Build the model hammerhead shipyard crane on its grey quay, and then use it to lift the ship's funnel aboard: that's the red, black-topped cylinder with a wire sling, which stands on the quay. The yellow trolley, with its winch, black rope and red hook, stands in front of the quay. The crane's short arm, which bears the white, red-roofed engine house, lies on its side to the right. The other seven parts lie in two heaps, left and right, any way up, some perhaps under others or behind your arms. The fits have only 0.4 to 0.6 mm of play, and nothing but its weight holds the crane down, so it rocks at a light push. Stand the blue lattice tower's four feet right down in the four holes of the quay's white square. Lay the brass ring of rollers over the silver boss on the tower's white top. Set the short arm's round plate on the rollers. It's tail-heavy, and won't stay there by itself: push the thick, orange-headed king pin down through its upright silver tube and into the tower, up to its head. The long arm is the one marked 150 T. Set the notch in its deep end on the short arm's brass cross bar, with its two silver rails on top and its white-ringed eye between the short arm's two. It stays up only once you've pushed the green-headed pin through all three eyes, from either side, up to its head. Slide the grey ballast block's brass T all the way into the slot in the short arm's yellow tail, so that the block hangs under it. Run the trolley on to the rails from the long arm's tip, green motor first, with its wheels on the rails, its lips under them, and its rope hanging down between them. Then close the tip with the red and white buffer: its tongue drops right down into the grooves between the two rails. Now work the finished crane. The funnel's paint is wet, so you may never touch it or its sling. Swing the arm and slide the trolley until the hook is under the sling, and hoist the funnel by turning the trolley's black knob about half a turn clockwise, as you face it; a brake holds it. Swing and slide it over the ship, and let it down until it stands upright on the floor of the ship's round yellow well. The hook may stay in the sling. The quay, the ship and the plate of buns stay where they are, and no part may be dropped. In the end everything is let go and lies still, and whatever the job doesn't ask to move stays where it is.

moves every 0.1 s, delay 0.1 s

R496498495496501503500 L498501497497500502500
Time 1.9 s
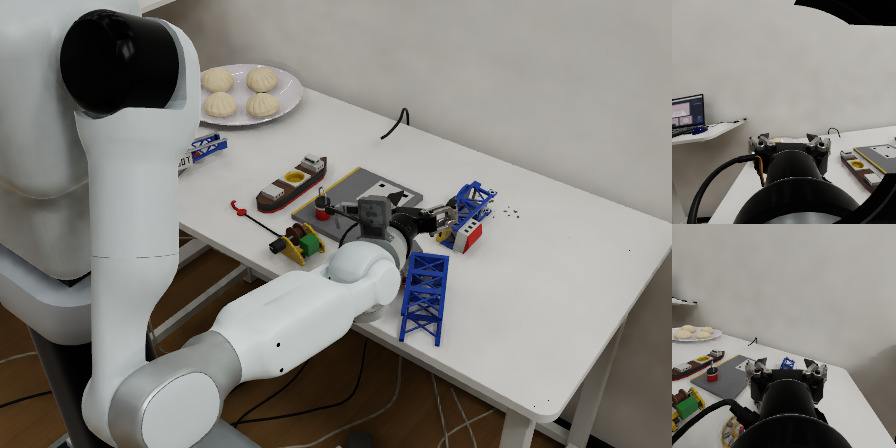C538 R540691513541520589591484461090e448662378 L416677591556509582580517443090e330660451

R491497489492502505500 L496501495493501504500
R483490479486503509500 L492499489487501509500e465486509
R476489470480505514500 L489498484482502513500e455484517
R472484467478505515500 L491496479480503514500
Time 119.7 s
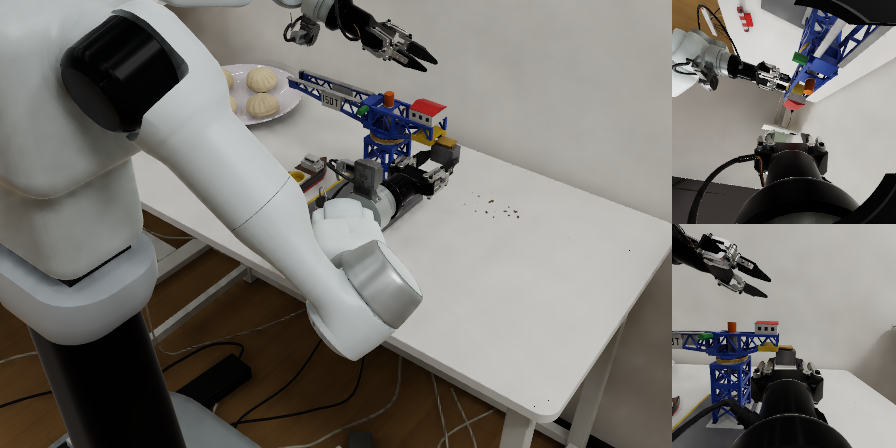C538 R551693545563505577577497437046e507652405 L543650552582535455532536588063e394620572

L515480500472478525500
L514489496473475521500e513505493
L514496495474473518500e512507492
L513504495474469516500
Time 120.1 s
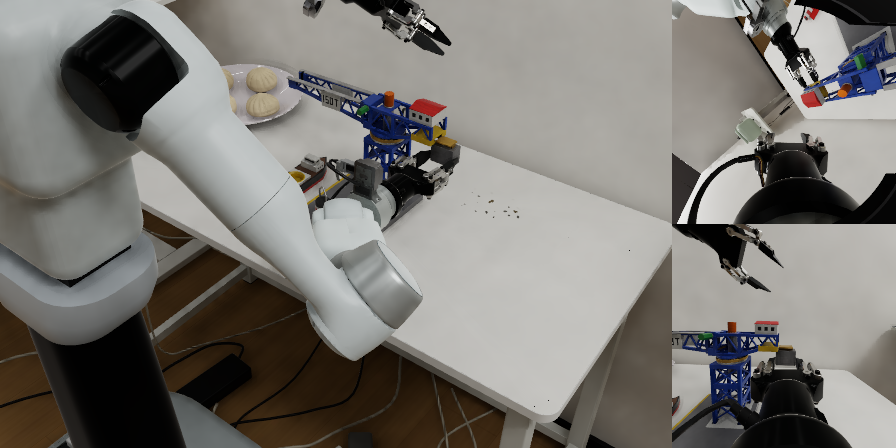C538 R551693545563505577577497437046e507652405 L550645554583546470485571569063e400622569

L512508494474466514500
L512510491476466510500
L512510494478466507500e515514485
L514509497480467505500e520508484
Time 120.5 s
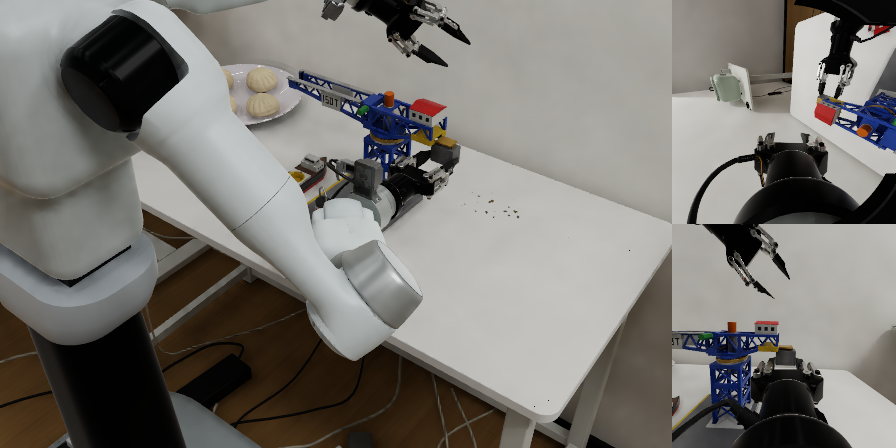C538 R551693545563505577577497437046e507652405 L556649556584555501446583515063e406629562

L515508501483468504500
L513505499487476502500
L509503501492484502500
L504501504496492501500e508492499
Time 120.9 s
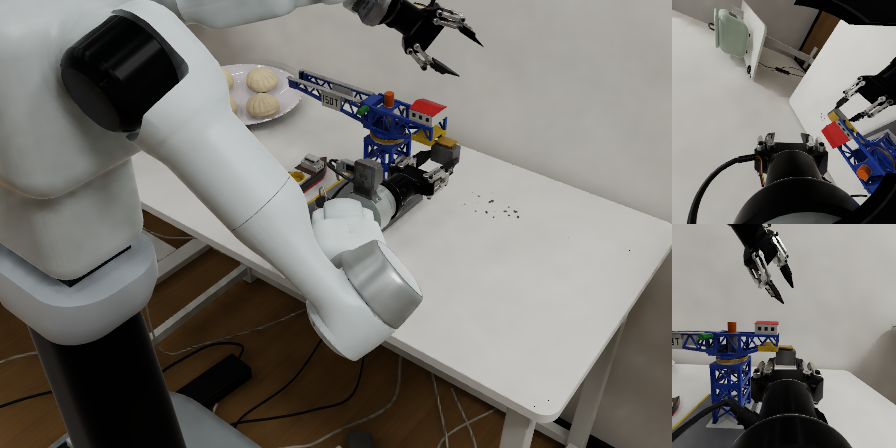C538 R551693545563505577577497437046e507652405 L560652556579559517443581484063e413630557

L502499500e502492504
L500499503
hold
hold
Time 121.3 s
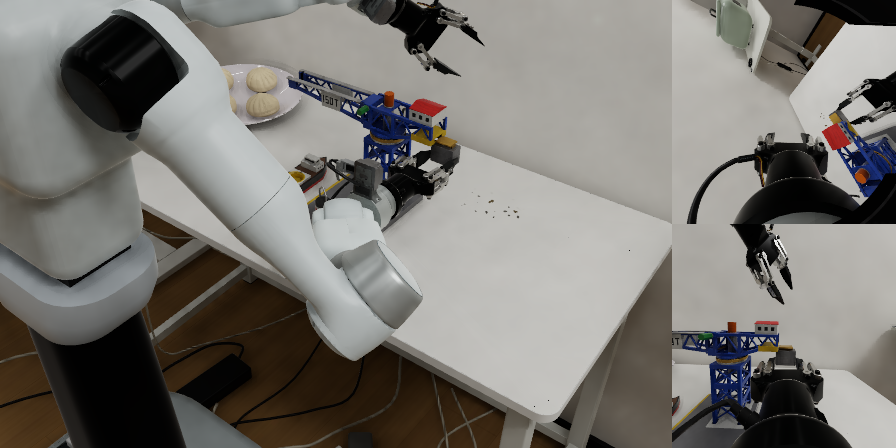C538 R551693545563505577577497437046e507652405 L560651556579559518443581484063e414629557

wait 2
R500500501
R501500503500499500500
R500500503
R499499503
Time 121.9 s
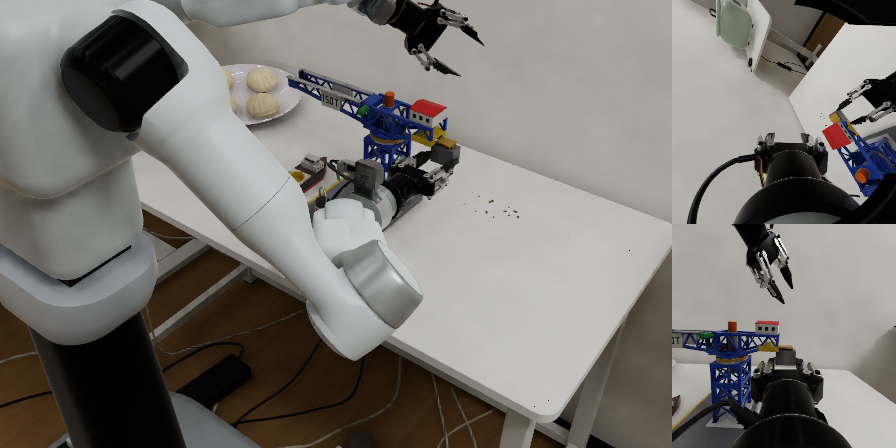C538 R551693546563505578578497437046e507652405 L560651556579559517443581483063e414629557

R497499503
R496499504
R497500504
R497500503
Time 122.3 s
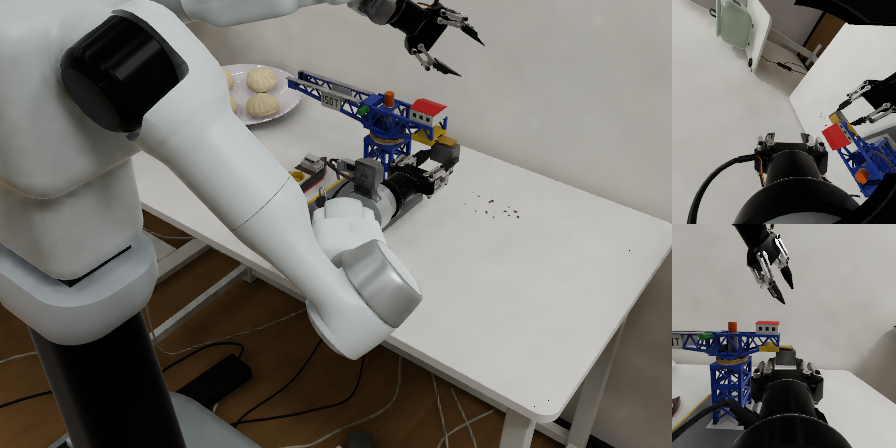C538 R551693547563505578578497437046e507652405 L560651556579559517443581483063e414629557

R498500502
R498500502
R498500501
R498500501
R498500501
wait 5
R501500499
R503500498
R503500498500500499500
R503500499
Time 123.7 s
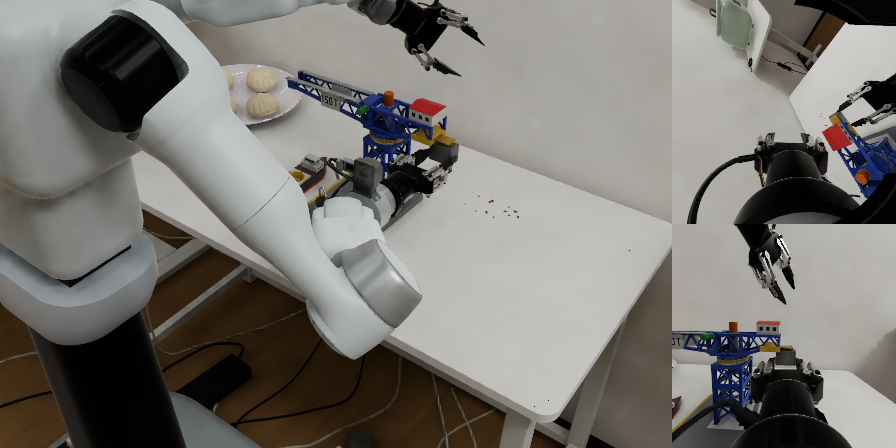C538 R550693547563504578578497438046e507652406 L560651556579559517443581483063e414629557

R501500500
R500500501501500499500
R499500502
R499501502
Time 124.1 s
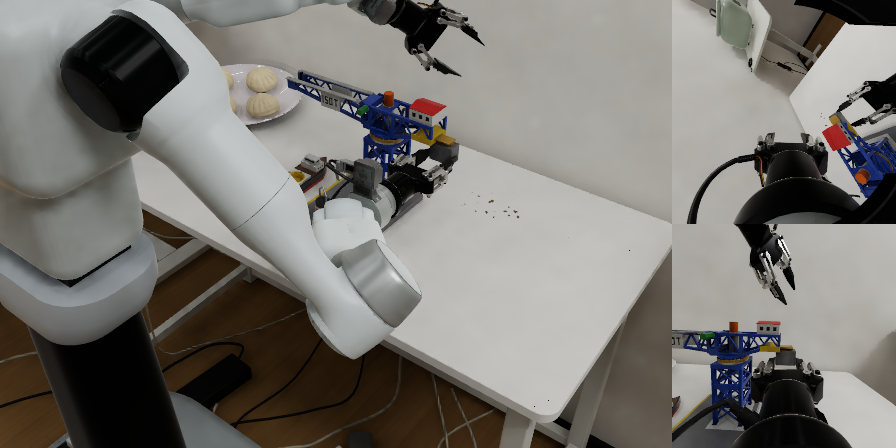C538 R550693547562503578578496438046e507653406 L560651556579559517443581483063e414629557

hold
hold
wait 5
R496500502
R492500506
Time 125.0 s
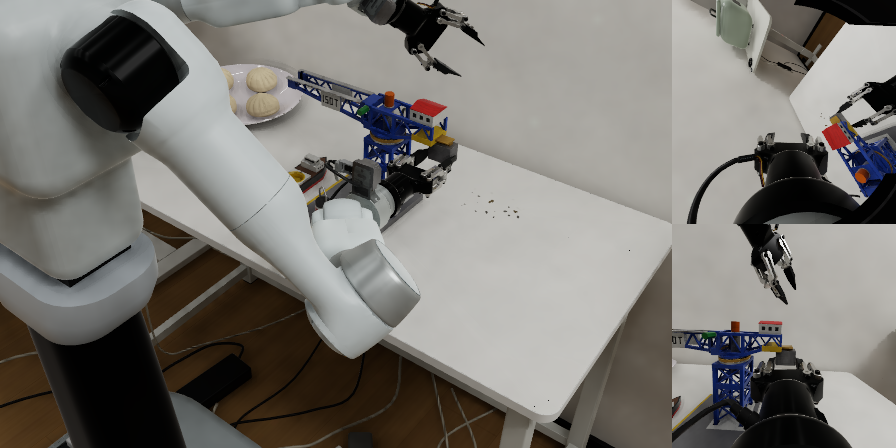C538 R550693548563503578578496437046e506653407 L560651556579559517443581483063e414629557

R490500508
R491500507
R494500504
R496501502
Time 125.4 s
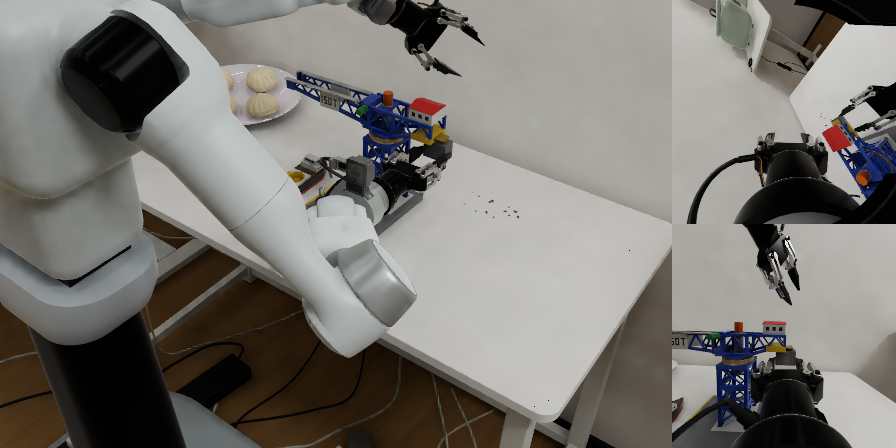C538 R548693550563503578578496437046e506654408 L560651556579559517443581483063e414629557

R497500502
R498501501
R498501501
R498501501
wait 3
R500500499
R502500498
R502500499
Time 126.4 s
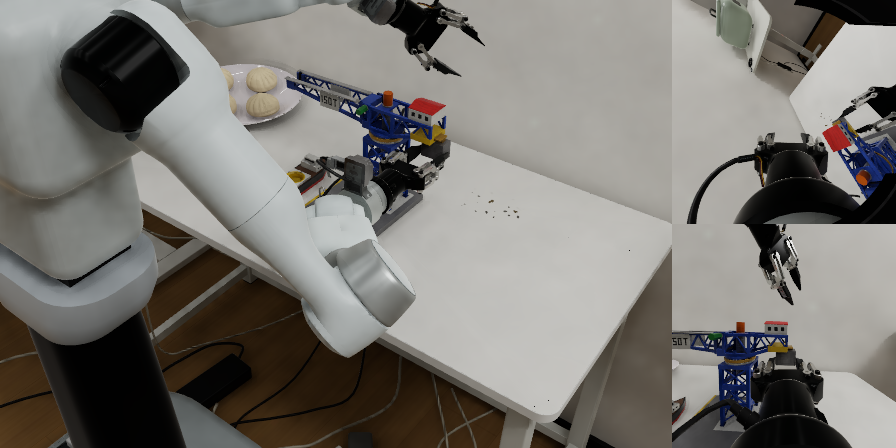C538 R547692550562503578578496438046e505655408 L560651556579559517443581483063e414629557

R501501499
R499500500
R498500501
R498500501
hold
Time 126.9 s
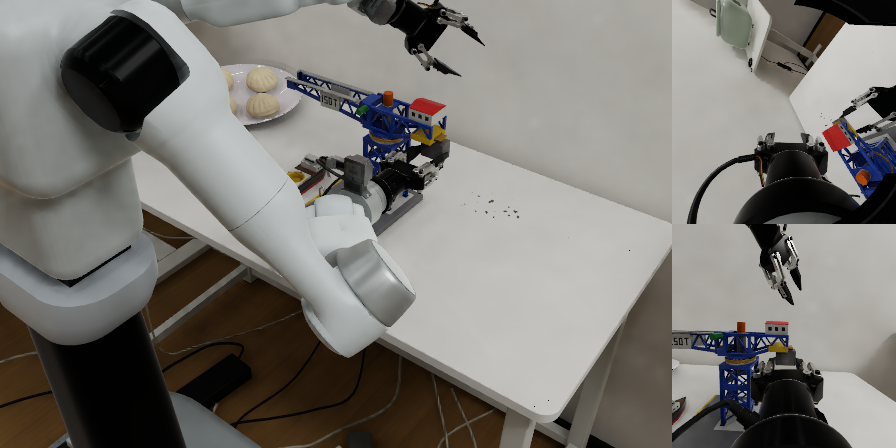C538 R547692550563503578578496438046e505655408 L560651556579559517443581483063e414629557

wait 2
R501500499
R503500498
R502500499
hold
R499500501
R498500502
R498500502
hold
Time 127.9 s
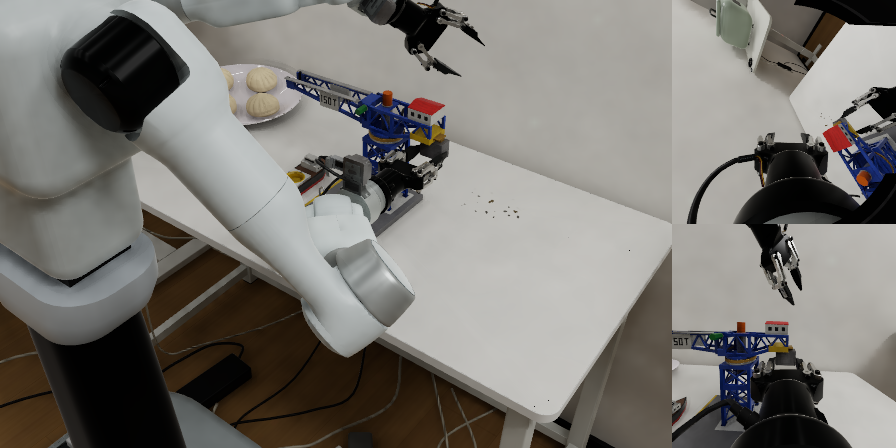C538 R546692551563503578578496437046e505655409 L560651556579559517443581483063e414629557

hold
hold
hold
R502500499
R502500499
R500500500
R498500501
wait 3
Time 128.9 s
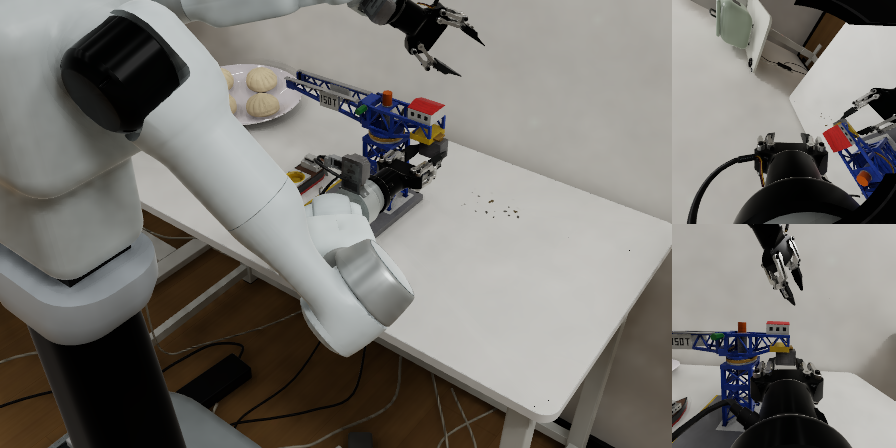C538 R546692551563503578578496438046e505655409 L560651556579559517443581483063e414629557

hold
R501500500
R502500499
R503500498
R505500496
R504500497
R503500498
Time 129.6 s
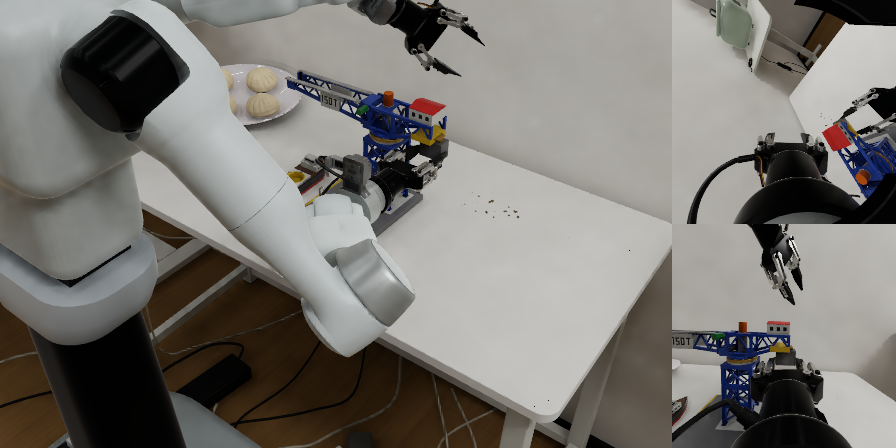C538 R546693550562503578578496438046e505655408 L560651556579559517443581483063e414629557

R502500498
R502500498
R502499498
R502499499
R502499499
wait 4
R499500501
R499499501
R498499502
R496499503
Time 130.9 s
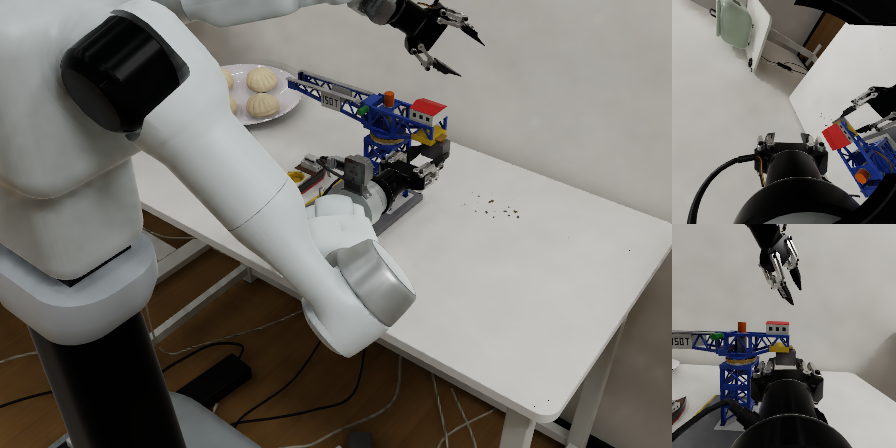C538 R547693550563503578578496437046e505655408 L560651556579559517443581483063e414629557

R496499503
R497499503
R498500502
R498500502
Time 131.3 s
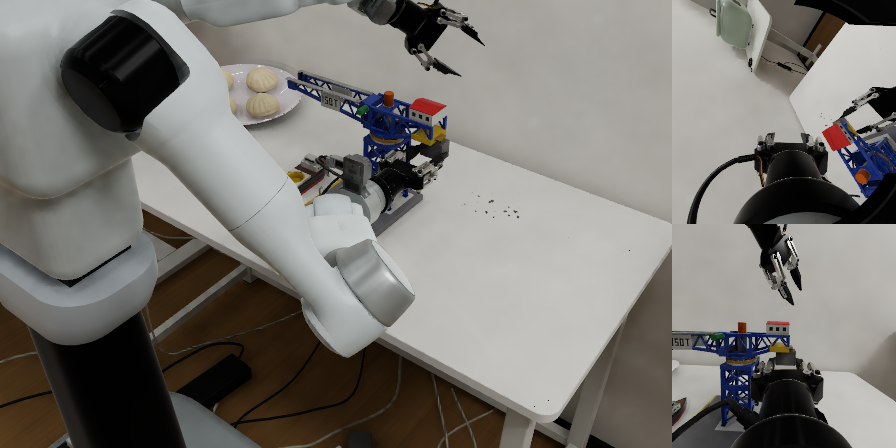C538 R546692550563503578578496437046e505655408 L560651556579559517443581483063e414629557

R498500501
R499500501
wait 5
R499500501501500499500
R498500502
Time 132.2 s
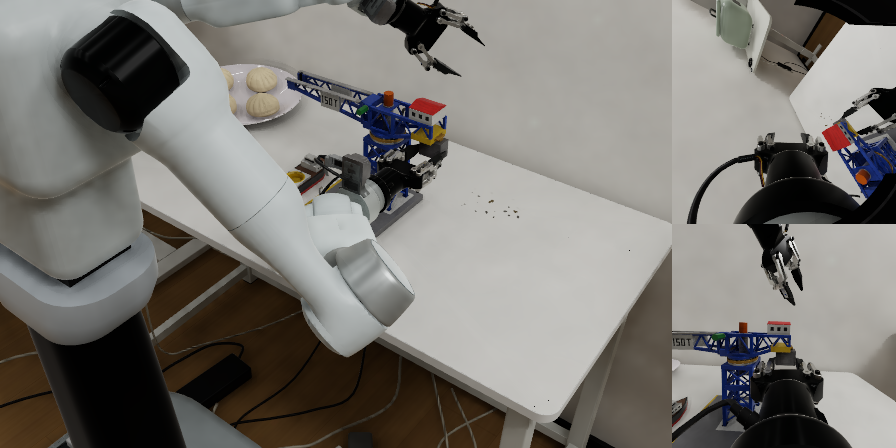C538 R546692551563502578578496438046e505655409 L560651556579559517443581483063e414629557

R498500502
hold
hold
hold
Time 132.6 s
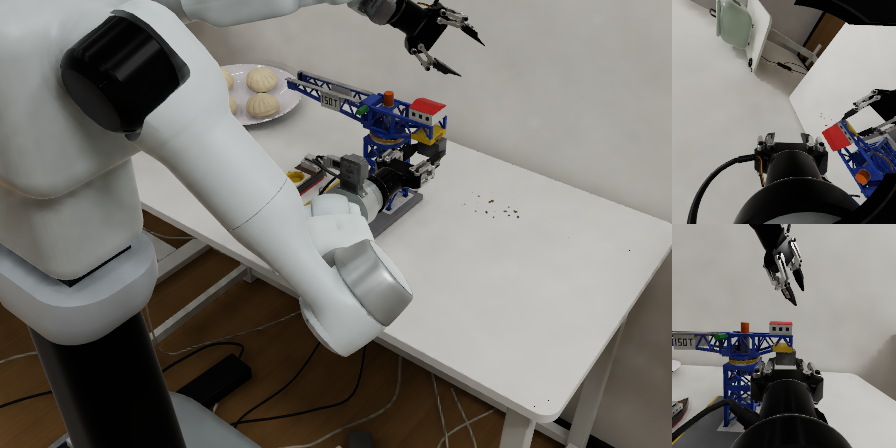C538 R545692552563502578578496437046e505656410 L560651556579559517443581483063e414629557

hold
R499500501
R498500502
R496500503
R496501503
R497501502
hold
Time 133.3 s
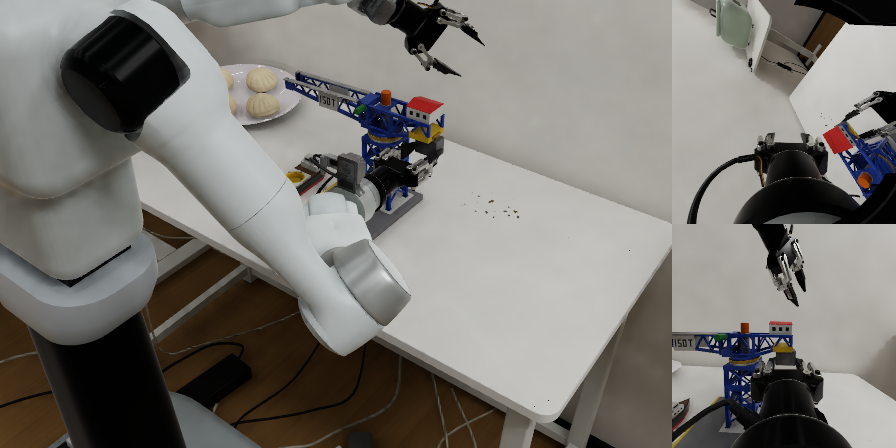C538 R544692552563502578578496437046e504656410 L560651556579559517443581483063e414629557

hold
hold
R500501500 L496497496496500504500
R501501499 L492495493491500508500
R502501498 L480489491483499515500
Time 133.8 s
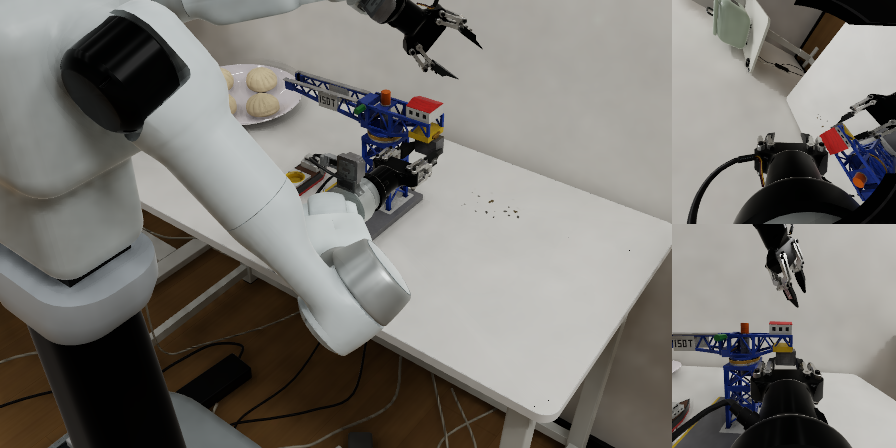C538 R544692552563502578578496437046e504656410 L558651554575565513438576479063e415625557

R503501498 L468490491477498521500e509464510
R503501497 L462489496475495522500
R503500497 L459493499475494523500
R503500497 L454499500474490523500
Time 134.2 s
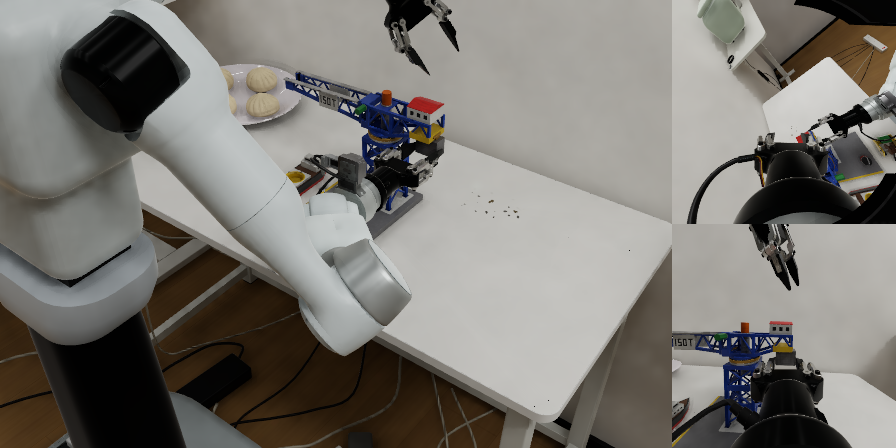C538 R545692552562502578578496438046e505656410 L539649549546587484420533450063e417614561

R502500498 L451501504475486522500
L449508509477481516495e470498522
L445516520480475511495e434431549
L466512513492486505494
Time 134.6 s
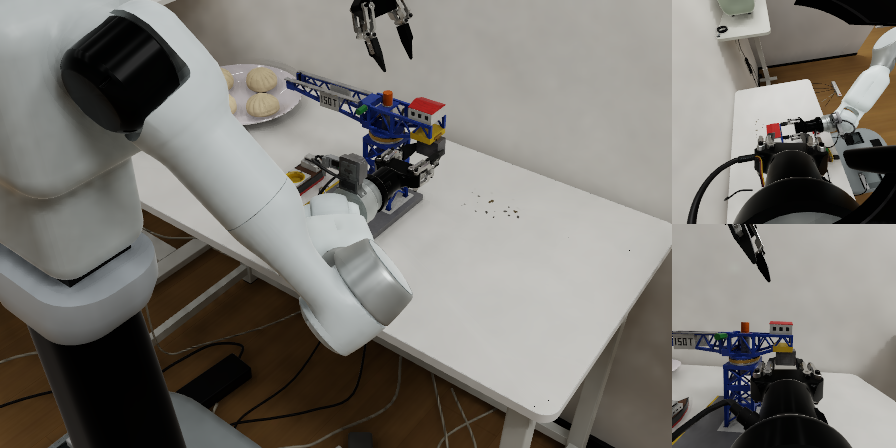C538 R545692552562502578578496438046e505656410 L524651551536587466429502430059e410606567

L471522524495481501494e446434532
L469535543494472498494e436460529
L482546551495471495494e446494520
L498548546497476492494e465519510
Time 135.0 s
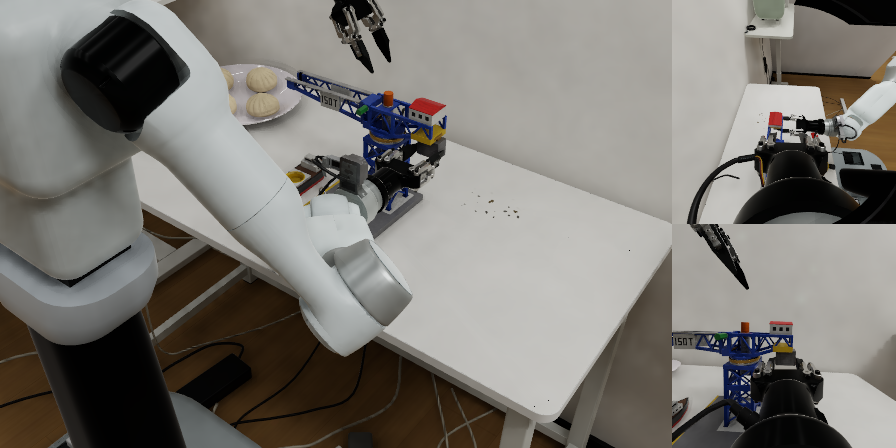C538 R545692552563502578578496438046e505656410 L519661565552581474456500410051e393595577

L505532517499490495494
L505515498499498499494
L505503496500500500494
L502501499500500500494e503494500
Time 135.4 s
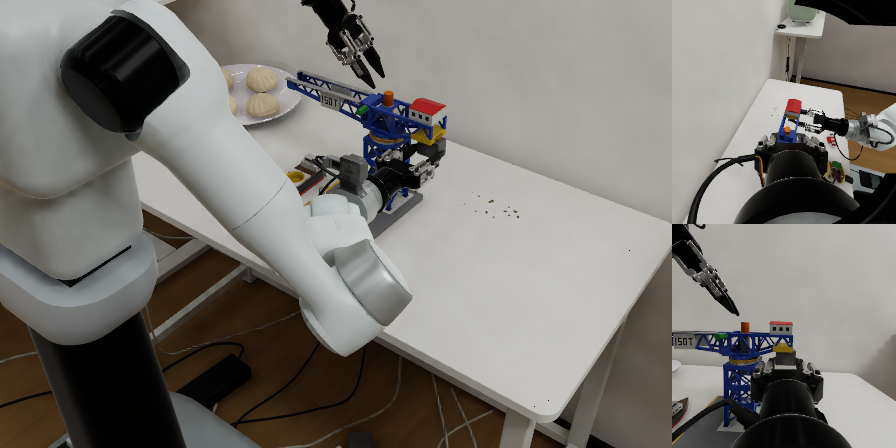C538 R545692551563502578578496438046e505656410 L521668566555580476461500408043e388598578

L500500500500500500494e501493500
L500500501501500500495
hold
hold
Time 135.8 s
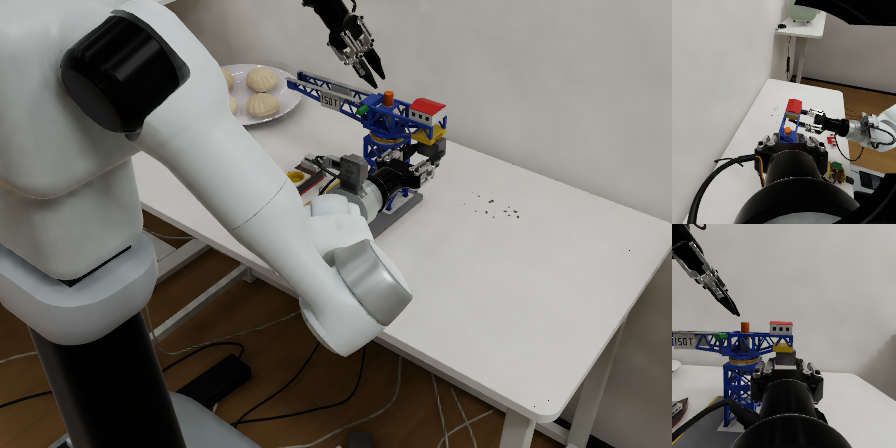C538 R545692551563502578578496438046e505656410 L521668567556580477461501408038e390597578

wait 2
L504506498
L508512496
L508516496
L507515498e512494497
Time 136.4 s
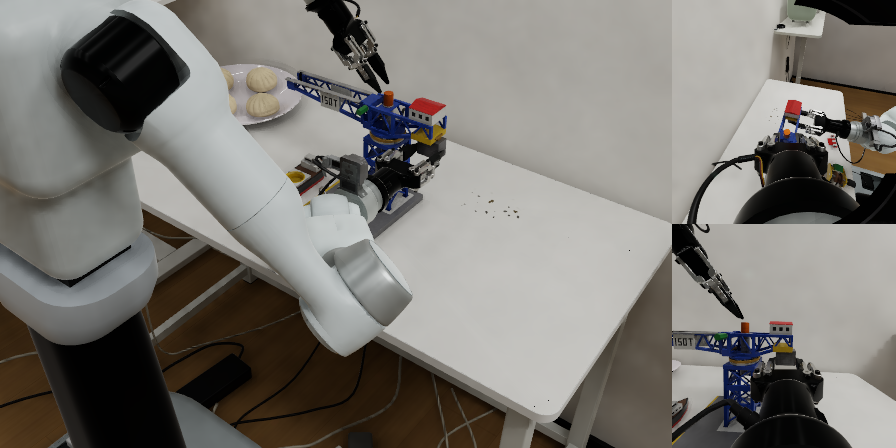C538 R545692551563502578578496438046e505656410 L523671565556580476460501408037e392598577

L506512499e511489497
L504510502
L503507502
L503505501
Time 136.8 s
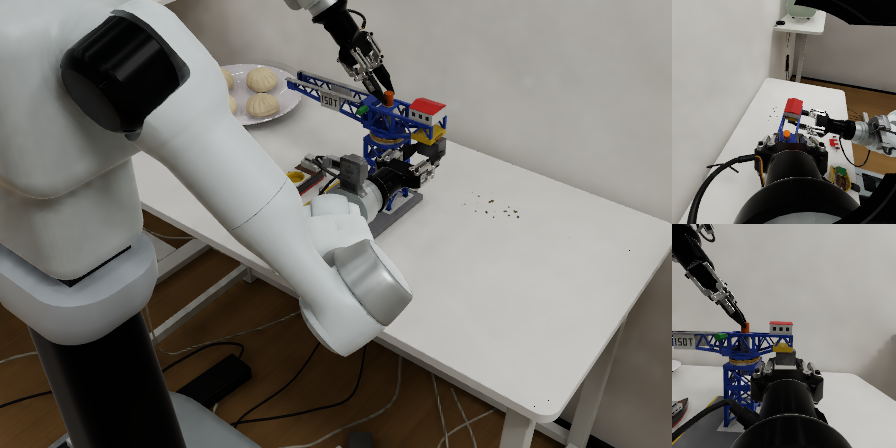C538 R545692551563502578578496438046e505656410 L526675564556580476460501408037e395596576

L501503501500500500495e504493499
L500502501500500500495e503492499
L500501504501500500494
L500500502500500500494
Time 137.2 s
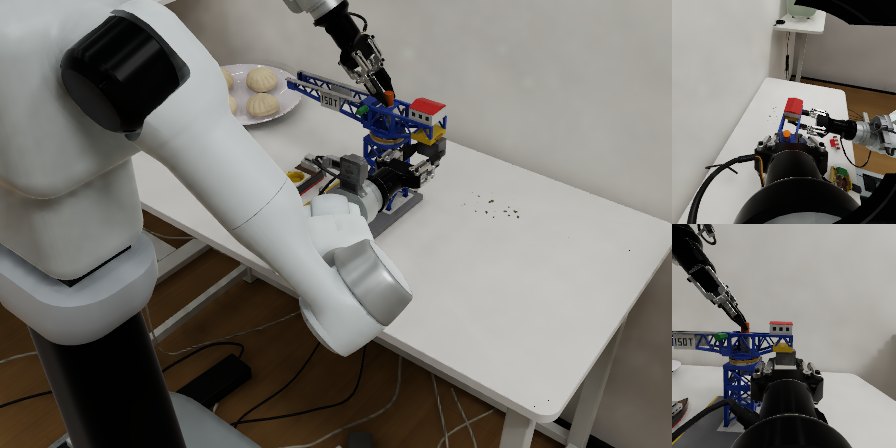C538 R545692551563502578578496438046e505656410 L526675564556580476460501408032e396595576

L500500501500500500494
L500500501500500500494
L500500501500500500494
L500500501500500500494
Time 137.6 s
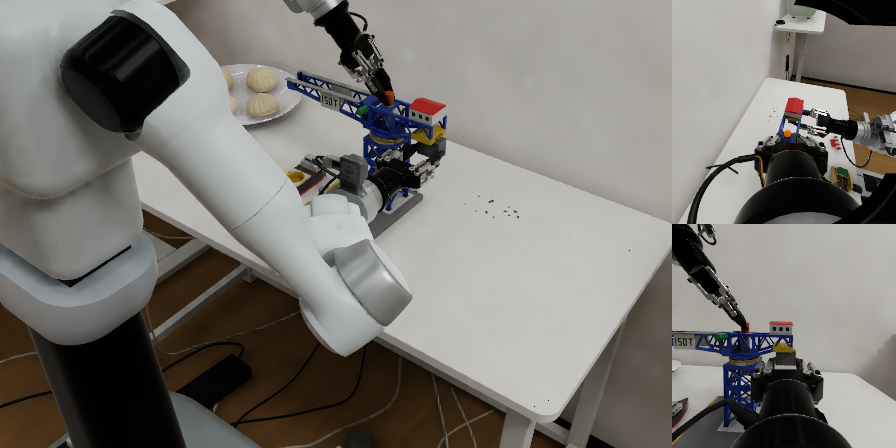C538 R545692551563502578578496438046e505656410 L526676564556580476460501408023e396595576

L500500500500500500494
L500500500500500500494
L500500500500500500494
L500500500500500500494
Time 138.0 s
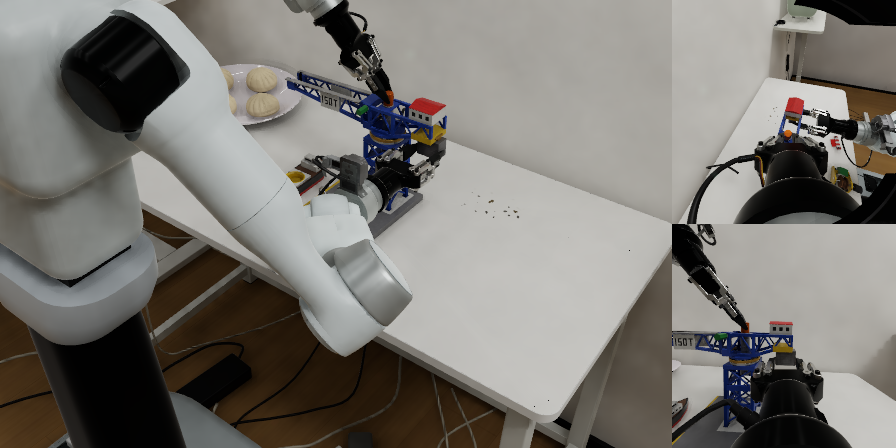C538 R545692551563502578578496438046e505656410 L526676564556580476460501408018e396595576

L500500500500500500495
L500500500500500500495
L500500500500500500507
hold
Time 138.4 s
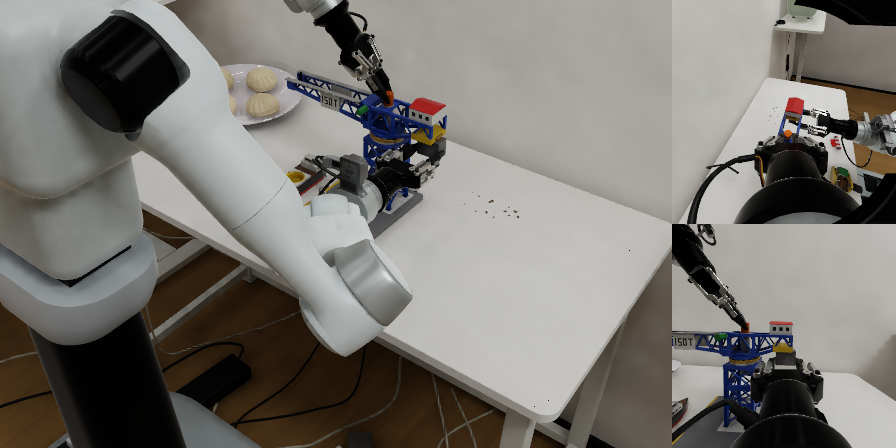C538 R545692551563502578578496438046e505656410 L526676564556580476460501408018e396595576

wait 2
R499500500
R499500501
R498500502
R497500502
R496500503
R495500504
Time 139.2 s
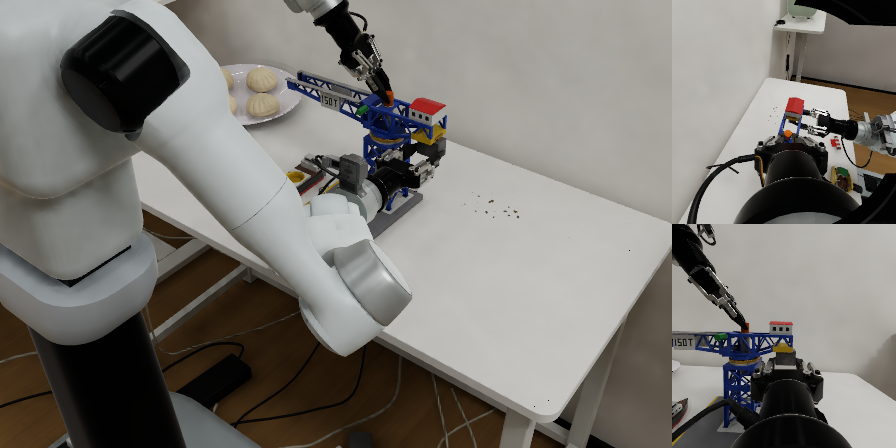C538 R545692552563502578578496437046e504656410 L526676564556580476460501408018e396595576

R495500504
R495500504
R496500504
R496500503
R496499503
R496499503
R497499502
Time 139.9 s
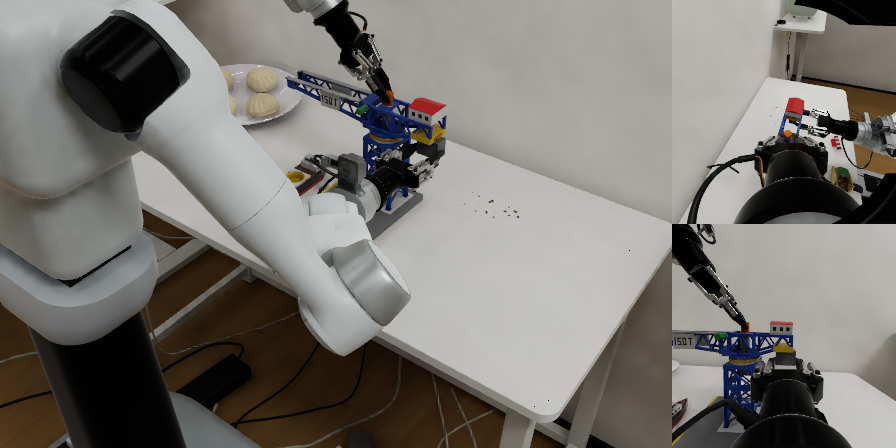C538 R545693552563502577577496437046e504656410 L526676565556580477460501408018e396595576

R497499502
R497499502
R498499501
hold
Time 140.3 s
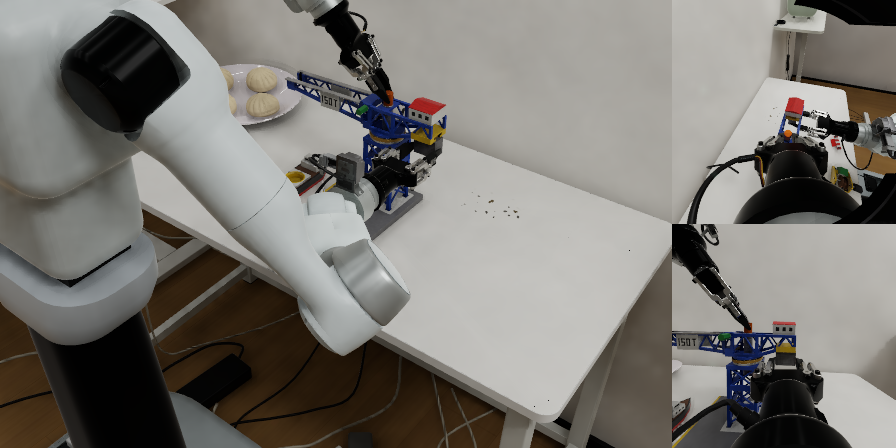C538 R544692553563502578578496438046e504656411 L526676564556580476460501408018e396595576

hold
R501500499501500500514 L500500500500500500519
R501500499501500500514 L500500500500500500519
R502503498499500500510 L500500500500500500514
